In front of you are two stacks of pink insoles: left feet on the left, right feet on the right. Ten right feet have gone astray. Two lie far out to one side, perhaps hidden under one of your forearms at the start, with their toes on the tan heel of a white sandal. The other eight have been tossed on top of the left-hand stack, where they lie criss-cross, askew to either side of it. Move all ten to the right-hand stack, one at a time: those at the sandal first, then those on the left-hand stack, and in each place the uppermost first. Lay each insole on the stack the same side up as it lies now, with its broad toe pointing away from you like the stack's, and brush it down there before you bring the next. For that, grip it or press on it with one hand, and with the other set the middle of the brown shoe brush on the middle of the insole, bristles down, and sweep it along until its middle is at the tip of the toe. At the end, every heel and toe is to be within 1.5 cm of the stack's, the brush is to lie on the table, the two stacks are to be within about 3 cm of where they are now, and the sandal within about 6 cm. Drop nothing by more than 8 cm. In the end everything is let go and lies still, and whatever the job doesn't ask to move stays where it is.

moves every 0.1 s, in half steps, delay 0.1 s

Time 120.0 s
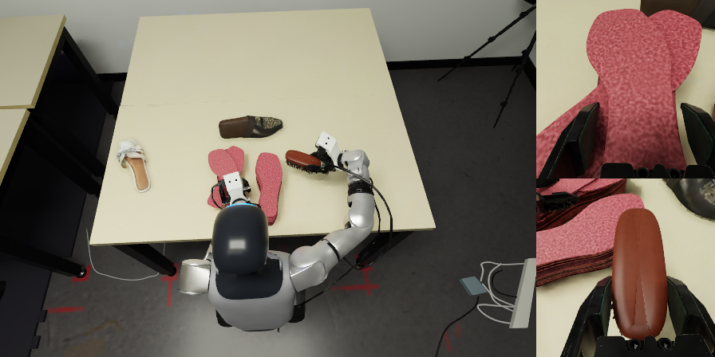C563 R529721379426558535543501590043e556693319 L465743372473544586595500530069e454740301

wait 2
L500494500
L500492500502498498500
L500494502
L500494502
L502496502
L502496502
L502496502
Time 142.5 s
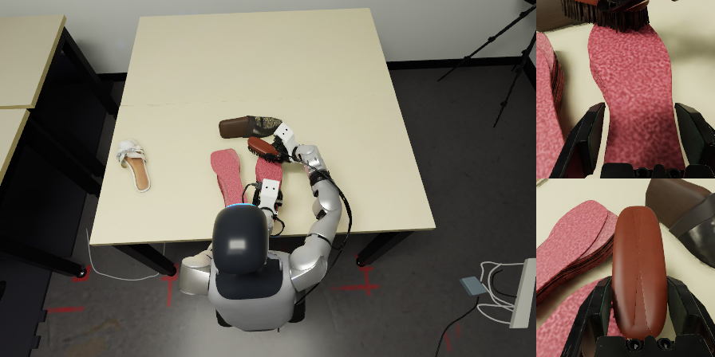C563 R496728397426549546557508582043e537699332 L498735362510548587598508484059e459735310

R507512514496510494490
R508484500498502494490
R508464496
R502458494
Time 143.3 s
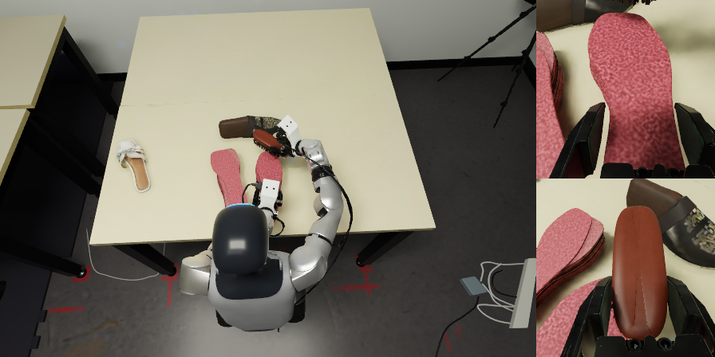C563 R500722398430552549560507579043e538695332 L498735362510548587598508484059e459735310

R509492486500492500490
R511494488502494500490
R511496488
R510494490502494500490
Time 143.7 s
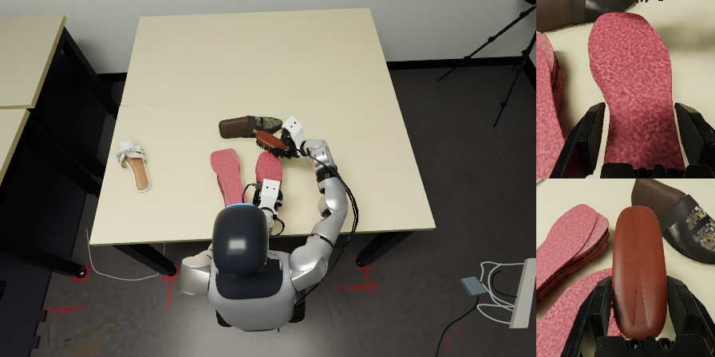C563 R503721396428552546558507581043e541694331 L498735362510548587598509484059e460735310

R502494492e504502498 Le504498500
R504496494
R504496496
R502498498
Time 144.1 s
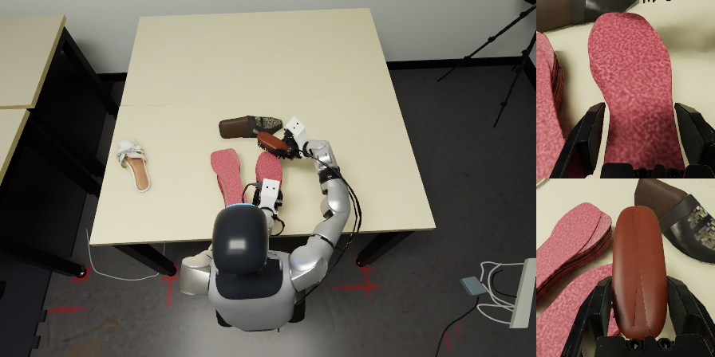C563 R504720394427551545556507582043e543694330 L498735362510548587598508484059e460735310

hold
hold
hold
L500498500500500500514
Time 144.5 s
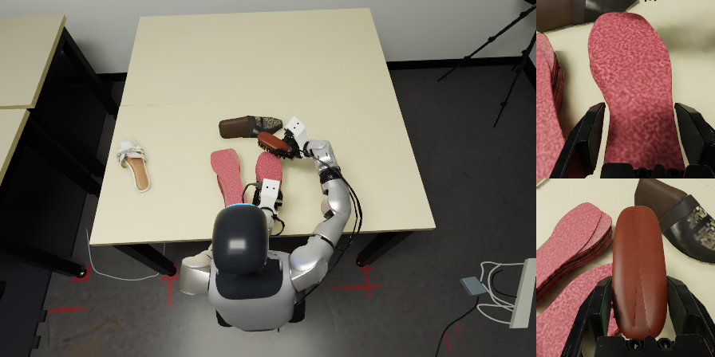C563 R504720394427552545556507583043e543694330 L498735362510548587598508484059e460735310

L500500500500500500512
L502500500500500500509
hold
hold
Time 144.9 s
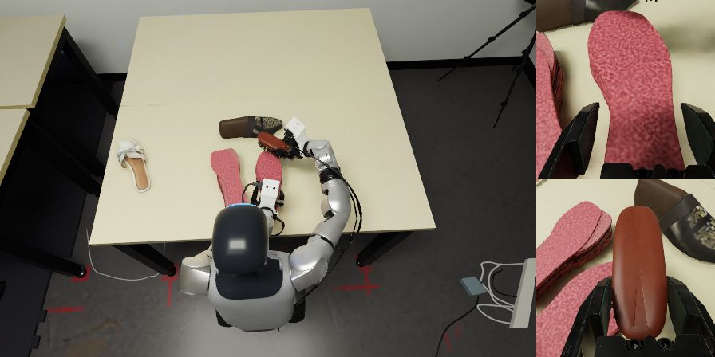C563 R504720394427552545556507583043e543694329 L498735362510548587598508484069e460735310

hold
R525498483500494498490 L500482508502504500500
R551498468500490494490 L499464516502506500500
R558498463500490492490 L499460518502508498500
R552498462500490492490 L469474521504500496500
R552500460500488492490 L441490527508492494500
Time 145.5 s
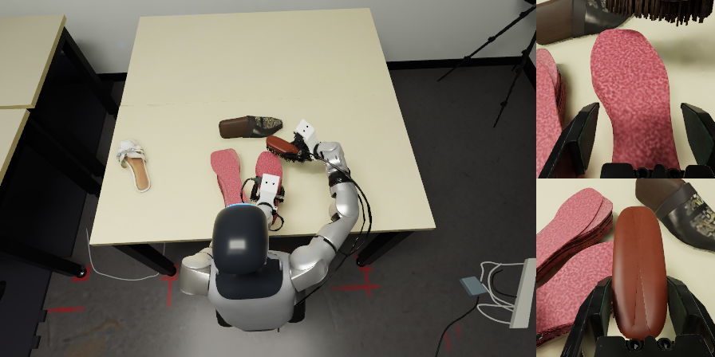C563 R514720389427554541552505585043e549693326 L497730365513547587598508481069e459733312

R558500461500488492490 L427490531510488490500e460514490
R562500457500488492490 L427490527511480488500e477516481
R566500455500488492490 L421492524508470490500
R560500461500490494490 L429494521508470494500
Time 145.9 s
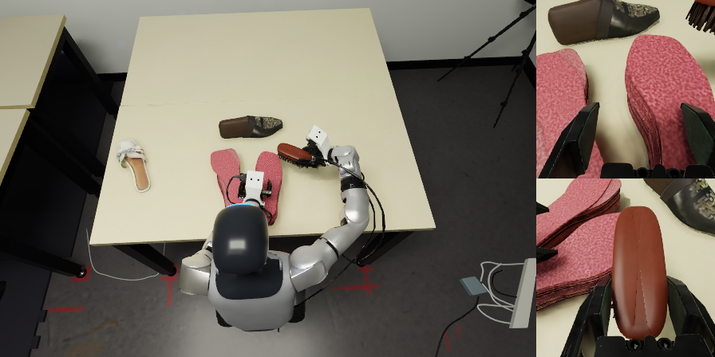C563 R525719382427557537546502589043e554692321 L484730369506543590600504492069e455735311

R533500477502494496490 L429504517504464494500
R514500491 L427512515502460494500
R506500498 L431530511498460494500e505516472
L442540507496466496500e507516470
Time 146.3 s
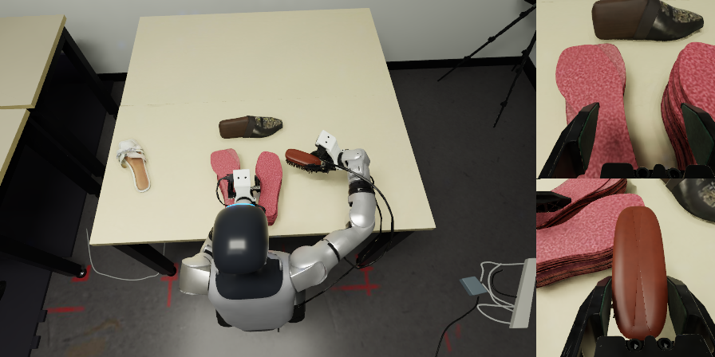C563 R528719379426558534543501590043e556691319 L475731371491542590600500510069e453737308

R504500500 L454540506496474498500
R504500500 L462530506498480500500
R504500500 L474520505498486500500
L484520501500492500500
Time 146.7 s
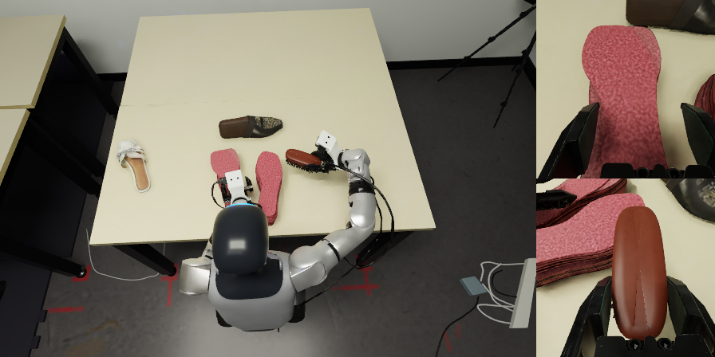C563 R529719379427558535543501590043e557691318 L467738372478545587597499525069e453739304

L490520502
L496518500e503506484
L502510500e508504490
L500508500
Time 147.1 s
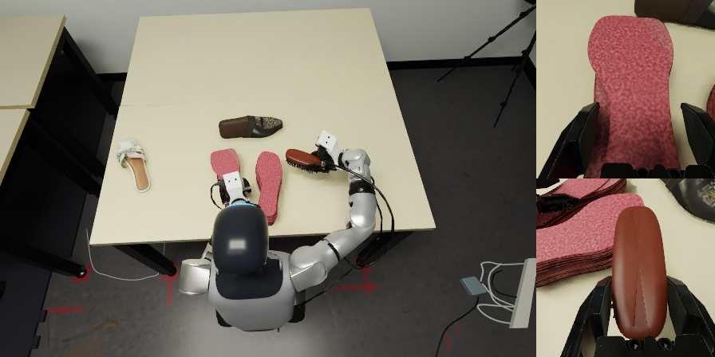C563 R529719379427558535544501590043e557691318 L466742372477545586596498527069e453740302

L496512502
L498516500
L498514500
L500506500
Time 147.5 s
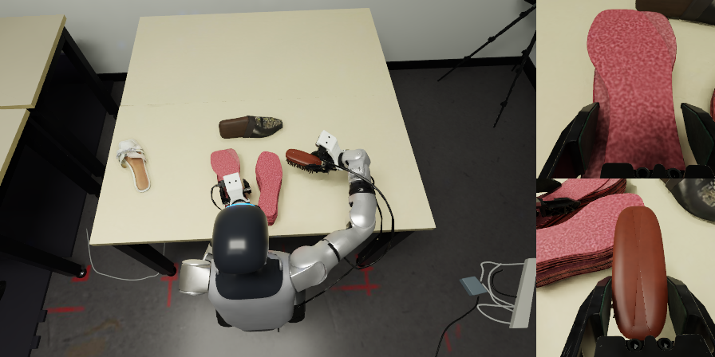C563 R529719379427558535544501590043e557691318 L465744372476545586596498528069e453740301

L502506500
L502504498
L502504498
hold
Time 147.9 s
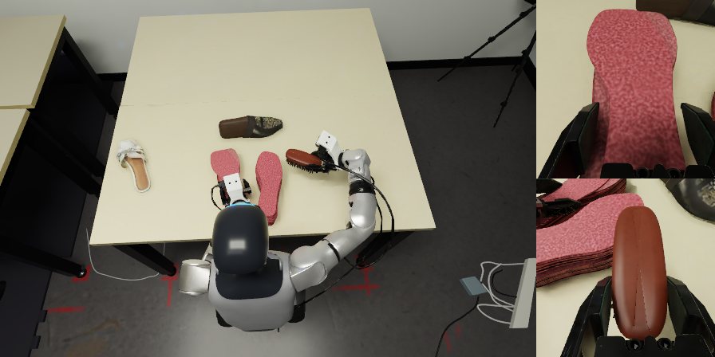C563 R529719379427558535544501590043e557691318 L465744372476545586596498528069e453741300

hold
hold
hold
hold
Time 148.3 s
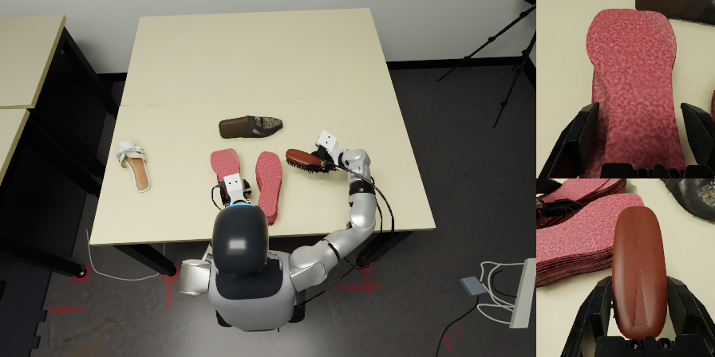C563 R529719379427558535544501590043e557691318 L465744372476544586596499528069e453741300

L500502500498500500476
L500500500500500500476
L502502500498502500485
L502500500500500500486
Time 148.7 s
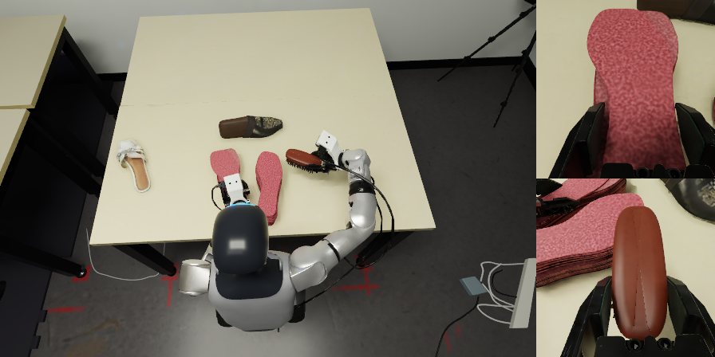C563 R529719379427558535544501590043e557691318 L465744372475544586596499528059e453740300

L500500500500500500486
L500500500500500500486
L500470500
L500440500
Re498500502 L500444500e519488527
L492458500
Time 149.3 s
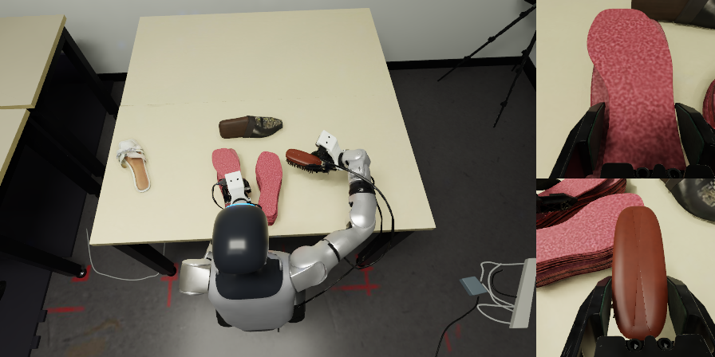C563 R529719379427558535544501590043e557691318 L467740372477545586596500526059e455740303

L512462501506512502490
L536446504512528505490
Re498500502 L532460501510524502490e499492516
R472500493500488504490 L542464494508526504490
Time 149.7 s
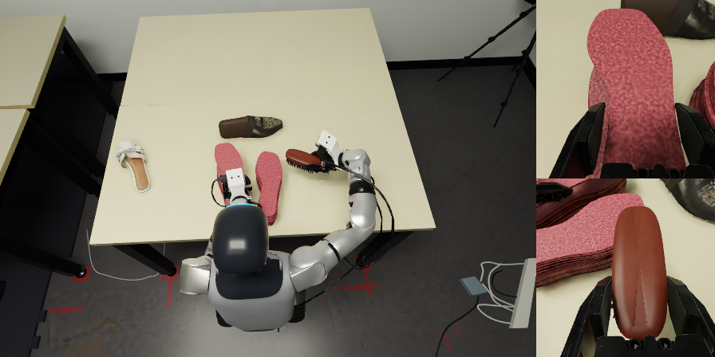C563 R529719379427558535544501590043e557691318 L469733372483543589598501518059e456738306

R447502486502476508490 L557462489508530504490
R450500488502478506490e492506510 L546466490508524504490e507490514
R470498493502486504490 L526478493506514502490
R488500495e498500502 L508488498504504502490e496496508
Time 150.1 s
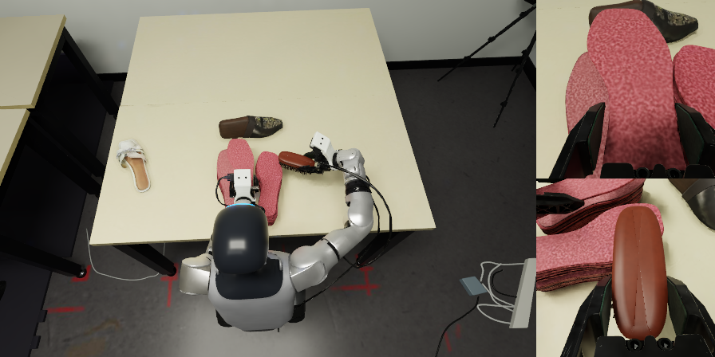C563 R523720377422556529536502593043e556692320 L477729371496540591600502503059e457737307

R468494491500486504490 L532492491502514504490
R470494493502488504490e494500506 L530494491500512502490e504496506
R478496495502490502490e496500506 L520496495500508502490e500496508
R470494493502486502490 L533496489498512504490
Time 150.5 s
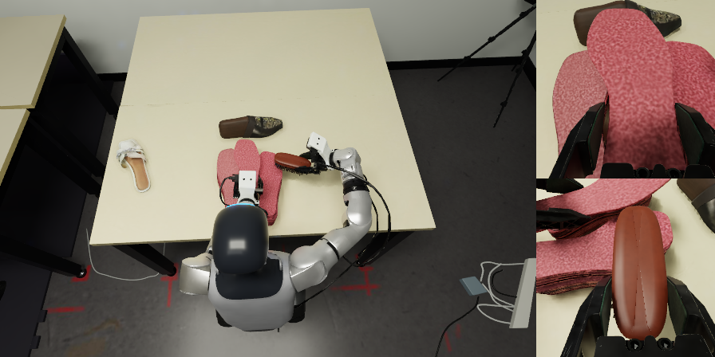C563 R520719376420554525531503595043e555693320 L481729369502541591600504496059e457736308

R472492493502488502490e492500508 L528496491500510502490e502494508
R468492491502486502490 L537498490500514502490
R482494495502490502490e496500506 L518496497502508502490e498496508
R488496497502494502490e496500506 L512494499e498494508
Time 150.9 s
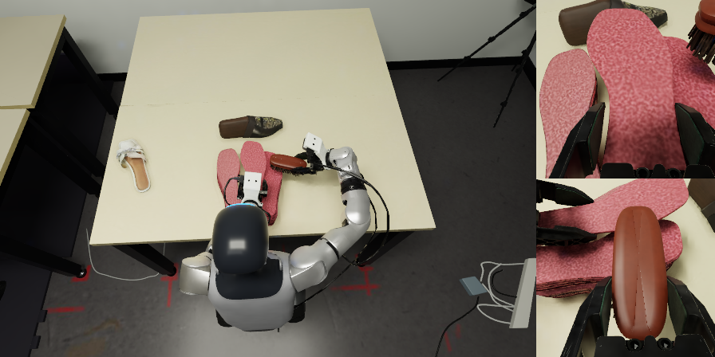C563 R516719375418553520526503597043e554693321 L486729368507542591599506489059e457736309

R492496500e498500504 L504494500e492494510
R476502495500490502490 L527500489498504502490
R478502495500490502490e494504508 L527498489e514494505
R484500497502494500490e494502506 L518498495e508494508
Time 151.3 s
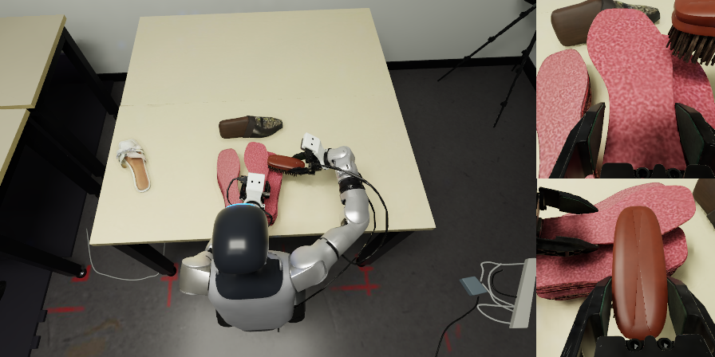C563 R514719375416552517522504597043e554693322 L489730366510543590599506486059e457736310

R482502495502492500490 L518500493498502504490
R484502495502492500490e494502506 L518500493e506494508
R486502497502494500490e494502506 L514498495e500494510
R484502495502492500490 L516500495500500504490
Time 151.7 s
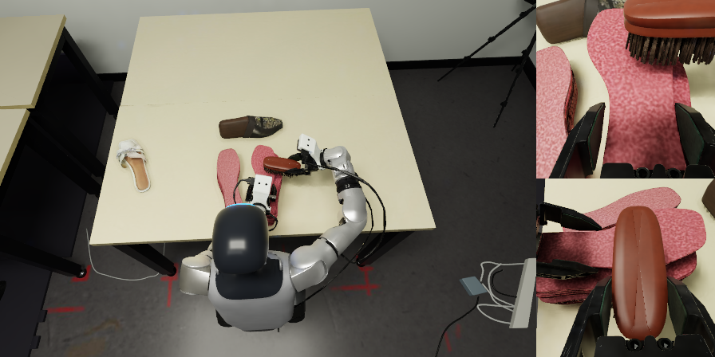C563 R511719374415551514519504598043e552694323 L493730365511545589598508483059e459735310

R486500497502492500490e494502506 L516498495e504494508
R480502495502490502490 L524500491498502502490
R480502495502490502490 L520500491498502502490
R482502495502492500490e494500506 L516498493e508494504
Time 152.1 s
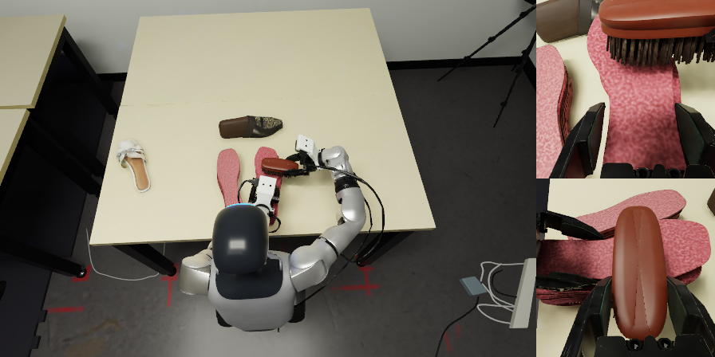C563 R509720373414550511515504599043e552694323 L497731363513547587598509481059e460734311

R482504491 L504500498
R480506489 L500502502500496500490
R477504487 L500502502
R481508487 L498502502500494500490
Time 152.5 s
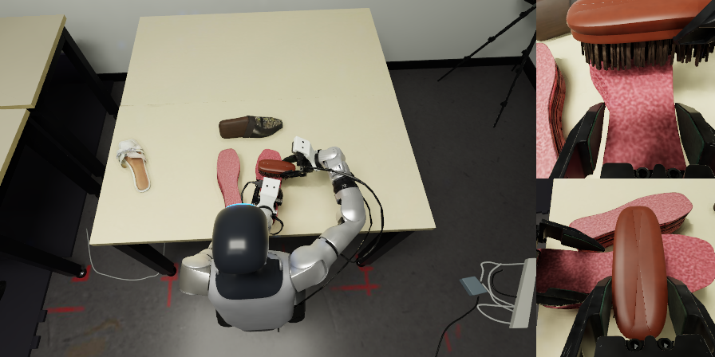C563 R506721372414550510513503599043e552695323 L498732362513548587597510480059e460734311

R482506489 L496502502500492500490
R482506489 L496502504500492500490
R482506489 L496502504502492498490
R488504491e502500498 L496500504502494498490e496498502
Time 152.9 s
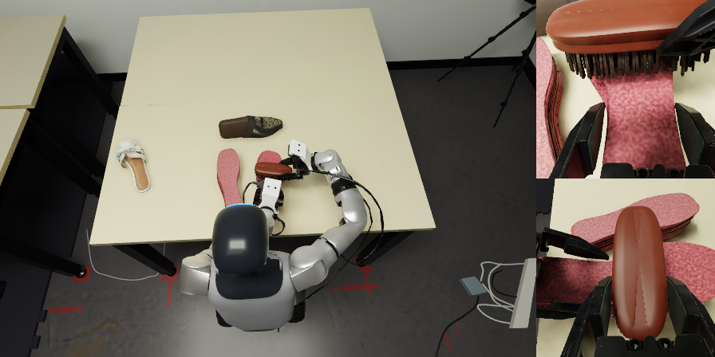C563 R504722371414550510513503599043e553695322 L499733362512549586598510481059e461734311

R492502494 L496498502
R494502498 L496496504
R496500498 L498494504
L496494504
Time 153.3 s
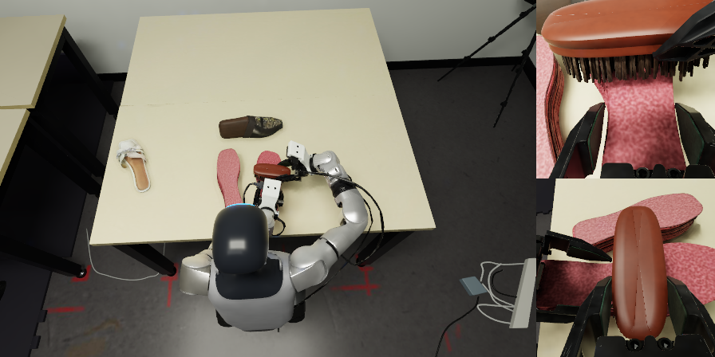C563 R503722370414550510513503599043e553695322 L498734362510549587598509483059e460734311

L496494504
L498494502
L498496502
hold
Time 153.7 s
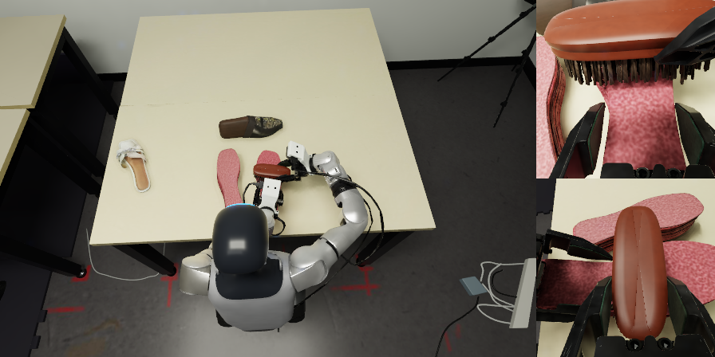C563 R503722370414550510513503599043e553695322 L498733362510548587598510484059e460734311

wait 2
R498502502 L500498502502498500490
R498506504500502502490 L498498502502496502490
R498514504 L500504500
R498520504 L500508500
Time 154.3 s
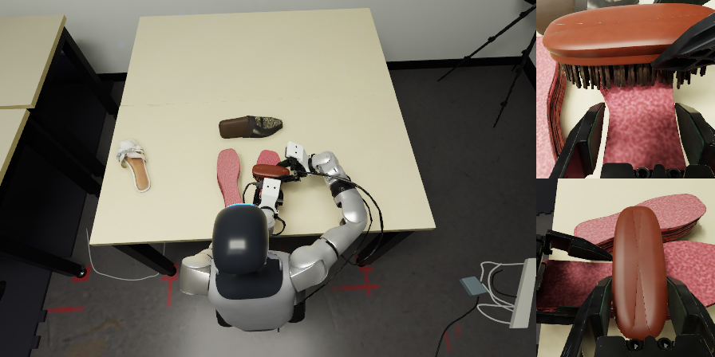C563 R502723370414550509513503599043e553695322 L498733362509548587598509485059e460734311

R498524502 L500510500
R500528502 L498512500
R502526500 L498510500
R502524500 L498506500
